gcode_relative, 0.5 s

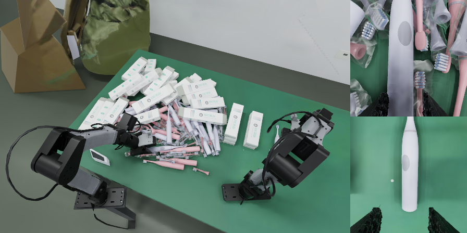R 184 -509 105, 20 -7 -98, -35 -94 0, 44. L 210 113 33, 1 -58 -82, -100 -5 2, 33. Camera -173 4 884, 56 -2 -83, -4 -100 0

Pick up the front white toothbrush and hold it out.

T1 G91 G1 X0.4 Y0.1 Z0.5 A0.1 B-0.2 C0.0 S43.8
T2 G91 G1 X-0.1 Y0.2 Z-0.6 A0.0 B-0.4 C0.1 S31.9
